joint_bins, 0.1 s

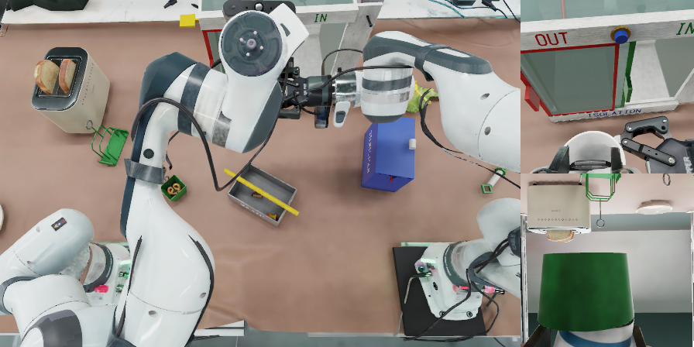R joints -68 -14 106 -129 122 115 48, 398 36 363, 2 99 -11, -100 3 4, 61. L joints 47 -66 -67 -103 -49 108 -19, 398 38 471, 57 -2 -82, -4 -100 0, 32. Camera -50 34 1037, 33 1 -94, -1 -100 -1

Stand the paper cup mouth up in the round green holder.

129 126 127 128 129 126 128 184 128 128 128 128 128 128 128 0
